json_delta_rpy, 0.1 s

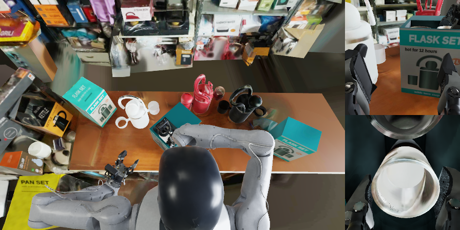R 394 42 196, 24 24 -94, 71 -71 0, 72. L 281 263 230, 81 -53 26, -55 -84 0, 75. Camera 54 25 1272, 41 2 -91, 1 -100 -1

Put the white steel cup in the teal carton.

{"right": {"grip": 0.26}, "left": {"grip": 0.63}}
